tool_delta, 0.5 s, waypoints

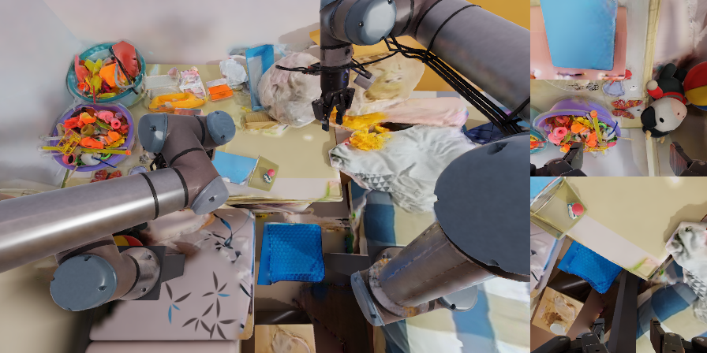R 217 564 364, 18 84 -52, 86 12 49, 50. L -325 628 281, -75 66 5, -6 1 -100, 88. Camera 942, 1 95 32, 100 -1 0

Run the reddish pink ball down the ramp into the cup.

R500500500500500500501 L501499501500500500500
